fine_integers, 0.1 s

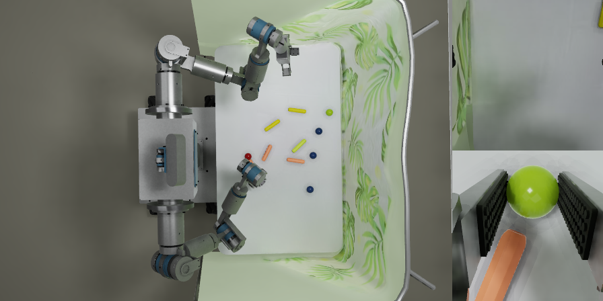R 373 -122 25, 29 -25 -92, -68 -73 -2, 33. L 458 385 333, 28 2 -96, 2 -100 -2, 92. Camera 163 26 1991, 2 0 -100, 100 -2 2
37309,-12179,2491,27546,-10912,5543,3334,45830,38463,33344,-30911,-271,-4474,9243

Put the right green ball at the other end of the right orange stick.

37299,-12165,2299,27493,-10940,5535,2268,45841,38470,33352,-30901,-264,-4475,9243
